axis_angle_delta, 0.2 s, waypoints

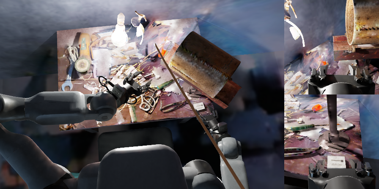R 312 -397 47, 74 15 -66, 20 -98 1, 68. L 429 -91 345, 56 -60 -58, -73 -69 0, 59. Camera 105 -43 1339, 24 -2 -97, -10 -100 0

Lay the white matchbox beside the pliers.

right position: -3.7 -0.7 4.2; rotation: 0.69 0.38 -0.61 0.9; gripper: 6.9
left position: 0.0 0.0 0.0; gripper: 6.0
